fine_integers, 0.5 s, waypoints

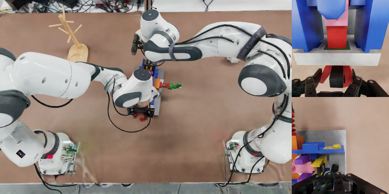R 464 -6 143, -2 -2 -100, 99 -15 -1, 0. L 132 54 104, -25 6 -97, -16 -99 -2, 65. Camera -86 22 1039, 34 0 -94, -1 -100 0
46403,-568,14320,23760,20488,-412,0,13240,5383,10359,-30665,2381,3986,6497

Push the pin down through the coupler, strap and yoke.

46298,-778,11330,23796,20521,-613,1,12188,5658,10438,-30898,2436,3819,2470
